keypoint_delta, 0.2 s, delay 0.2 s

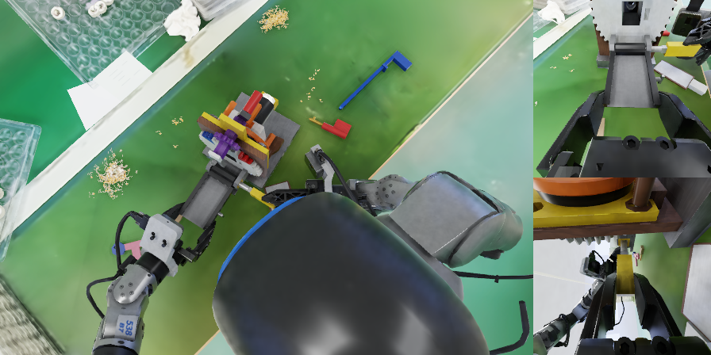R 4 691 95, -100 6 1, 6 100 -6, 18. L -119 700 66, 50 47 73, 85 -8 -52, 58. Camera 765, 0 98 19, 100 0 0

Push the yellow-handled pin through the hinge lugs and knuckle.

R491498514500512501497477504 L500500500466503521535497479
